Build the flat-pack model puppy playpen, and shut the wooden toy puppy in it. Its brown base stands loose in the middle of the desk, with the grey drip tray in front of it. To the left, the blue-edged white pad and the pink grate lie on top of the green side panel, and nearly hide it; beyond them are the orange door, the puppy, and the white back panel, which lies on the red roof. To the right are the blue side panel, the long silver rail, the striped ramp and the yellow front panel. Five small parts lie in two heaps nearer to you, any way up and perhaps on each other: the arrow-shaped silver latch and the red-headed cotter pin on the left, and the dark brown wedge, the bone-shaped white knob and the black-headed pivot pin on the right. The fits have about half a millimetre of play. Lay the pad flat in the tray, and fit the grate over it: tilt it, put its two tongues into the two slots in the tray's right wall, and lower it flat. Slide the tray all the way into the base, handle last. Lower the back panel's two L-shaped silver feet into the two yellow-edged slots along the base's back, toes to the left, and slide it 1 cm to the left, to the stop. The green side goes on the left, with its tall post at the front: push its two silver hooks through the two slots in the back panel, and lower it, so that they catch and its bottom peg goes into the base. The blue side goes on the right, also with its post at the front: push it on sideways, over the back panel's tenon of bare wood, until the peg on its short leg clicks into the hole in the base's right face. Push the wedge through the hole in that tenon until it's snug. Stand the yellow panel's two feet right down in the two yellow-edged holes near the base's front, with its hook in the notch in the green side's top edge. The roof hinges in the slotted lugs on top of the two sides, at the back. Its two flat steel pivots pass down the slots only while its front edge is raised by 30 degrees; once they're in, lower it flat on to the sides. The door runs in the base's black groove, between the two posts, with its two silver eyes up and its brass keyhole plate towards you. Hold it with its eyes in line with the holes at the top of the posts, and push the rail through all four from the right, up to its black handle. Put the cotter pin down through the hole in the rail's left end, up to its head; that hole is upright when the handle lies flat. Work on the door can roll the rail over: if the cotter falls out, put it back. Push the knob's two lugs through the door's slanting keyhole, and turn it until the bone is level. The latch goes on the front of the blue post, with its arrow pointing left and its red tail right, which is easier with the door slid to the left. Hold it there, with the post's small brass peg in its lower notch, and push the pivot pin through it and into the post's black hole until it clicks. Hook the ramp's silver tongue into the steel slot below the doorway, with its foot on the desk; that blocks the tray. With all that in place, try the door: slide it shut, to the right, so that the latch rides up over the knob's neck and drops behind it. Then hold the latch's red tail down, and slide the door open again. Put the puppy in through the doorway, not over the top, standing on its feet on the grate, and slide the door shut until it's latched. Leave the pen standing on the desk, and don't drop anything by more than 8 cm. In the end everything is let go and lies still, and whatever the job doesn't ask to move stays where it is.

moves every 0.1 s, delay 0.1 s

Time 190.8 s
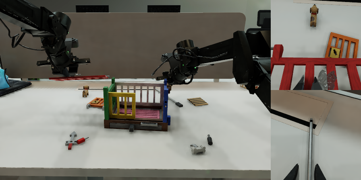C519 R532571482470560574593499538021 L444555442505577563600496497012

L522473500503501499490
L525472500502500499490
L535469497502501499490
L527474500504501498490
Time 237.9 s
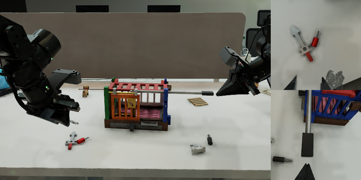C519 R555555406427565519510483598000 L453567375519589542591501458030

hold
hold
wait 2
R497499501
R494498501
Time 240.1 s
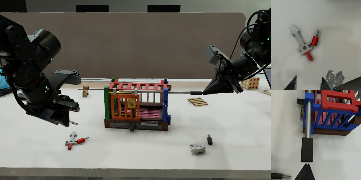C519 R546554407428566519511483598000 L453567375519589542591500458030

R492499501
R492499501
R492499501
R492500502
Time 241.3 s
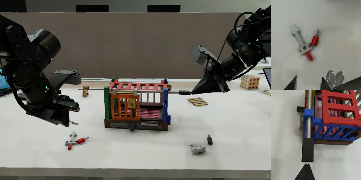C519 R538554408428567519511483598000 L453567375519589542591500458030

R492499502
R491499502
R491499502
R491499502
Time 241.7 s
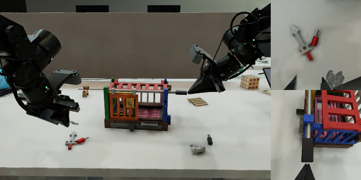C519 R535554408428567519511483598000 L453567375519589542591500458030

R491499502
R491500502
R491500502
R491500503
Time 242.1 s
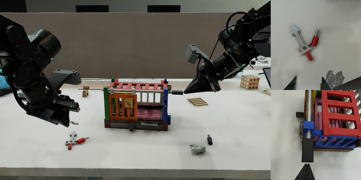C519 R533554408428567520511483598000 L453567375519589542591500458030

R491500502
R491500502
R490500503
R491501503
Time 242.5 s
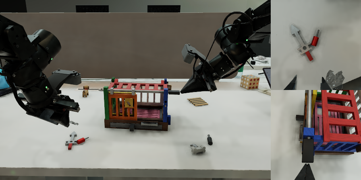C519 R530554409428567520511483598000 L453567375519589542591500458030

R494501503
R494501502
R500500500500500500500
hold
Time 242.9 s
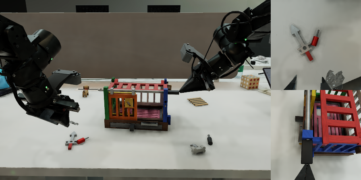C519 R530553409428567520512483598000 L453567375519589542591500458030

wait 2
L505507509496509504495
L510513519491518509495
L512517524487525510491
L512518523486527509493
L507512511491518505500
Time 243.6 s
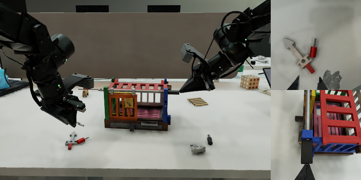C519 R530553409429567520512483598000 L456572383517595526580502440022

L503505500496508502500
L500499497
hold
hold
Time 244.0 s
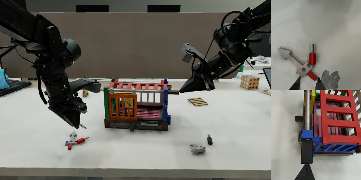C519 R530553409429567520512483598000 L456574385517597519574501432019

hold
hold
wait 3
R508493497 L503509502496500504500
R517485494 L506518504491500509500
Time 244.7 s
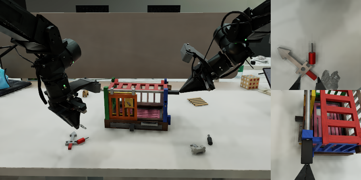C519 R530553409429567520512483598000 L457574385517597518573500432019

R518490480493507496514 L505523504490500511500
R515497470488514493507 L502521502491499510500
R511509465483523490507 L499518502495498506500
R510515467482529488500 L498516501498498503500
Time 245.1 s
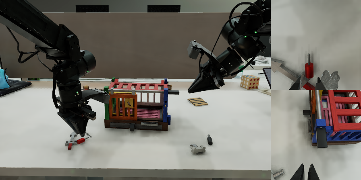C519 R534551402432571520517489598009 L459580387508599508572500431019

R510515471484533488509 L499512502
R510513474487535489506 L499511501
R510512475491538491509 L498507501
R510512474494539492507 L498504500
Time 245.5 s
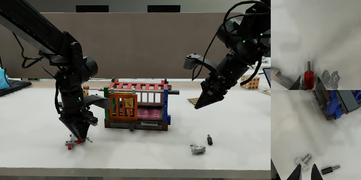C519 R538557389453585524549503587015 L459585388506600506573500431019

R511513470498539495512 L498502500
R512515467501539496509 L498502500
R509508482502526498505 L498502499500499502481
R506500499503514500500 L498502499500499502481
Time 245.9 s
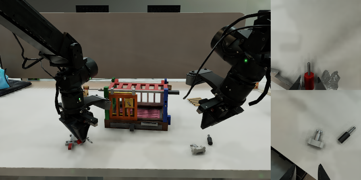C519 R541564374474590535581501558029 L459585388506600506573500431019

R504497507503506500500 L498502499500499501490
R504497505502503499500 L499502499500500500490
R504497505502503499500 L499501499500500500490
R503498505
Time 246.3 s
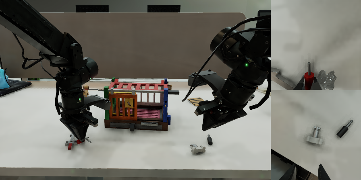C519 R542564372477590538587501550030 L459585388505600506573501432011

R502498504
R501498503
R501498502
hold
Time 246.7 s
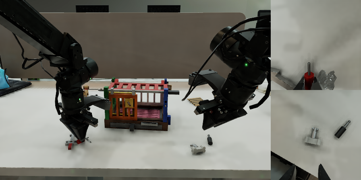C519 R543564373478589539588500548030 L459585388505600507573501432011

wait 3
L499488500
L499474500499498500490
L501465505501488494490
L503464509502479488490
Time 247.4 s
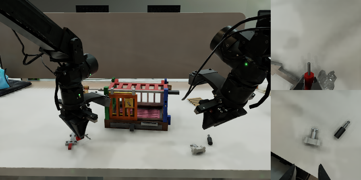C519 R543564373478589540588500548030 L459581388505600506575500434011

L504469510500471483490
L506472511500467480490
L506474511498465478490
L507476511498465476490
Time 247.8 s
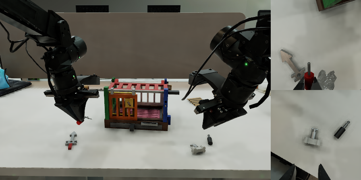C519 R543564373478589540588500548030 L460571391521597512592484464011

L506478510496466475490
L507478511495467475490
L507478512493468474490
L507479511492469473490
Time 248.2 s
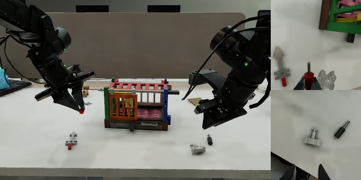C519 R543564373478589540588500548030 L461565394539590520592460501011

L507479511491470472490
L507479511490472471490
L506478512488474470490
L506478512486475470490
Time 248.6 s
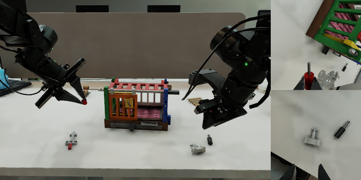C519 R543564373478589540588500548030 L463559398559575530562434543011

L506478512485477469490
L507478511484479468490
L506478511482482468490
L506477511481484467490
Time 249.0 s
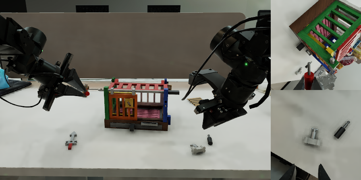C519 R543564373478589540588500548030 L464554402574557537519431569011

L505478512479487467490
L506479512477489468490
L505479512476493469490
L506479512475495469490
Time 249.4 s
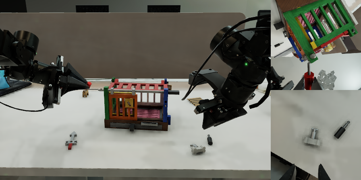C519 R543564373478589540588500548030 L465548406585536539481452586011

L505481512476498472490
L505480512477501476490
L506485509483503482490
L509489507488503487490
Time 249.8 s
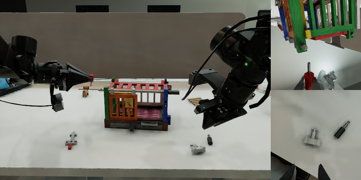C519 R543564373478589540588500548030 L465545412592518535467488594011

L510495503495502493490
L511498500499502497490
L511501498
L510504499
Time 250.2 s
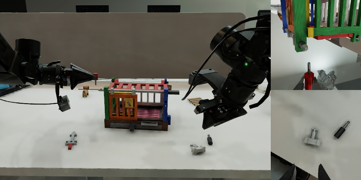C519 R543564373478589540588500548030 L468545413594513532468499595011

L506501500
L502497501
L501495501
L500495501
